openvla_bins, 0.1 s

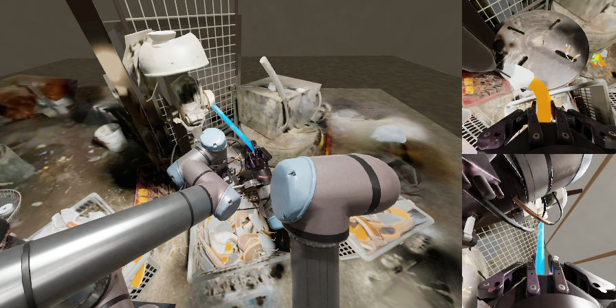R 84 -37 622, -29 -91 29, 54 -40 -74, 31. L -47 117 701, 2 53 85, 100 1 -3, 35. Camera 1016, -3 -72 -69

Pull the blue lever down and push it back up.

129 127 124 124 131 127 91 128 128 128 128 128 128 1
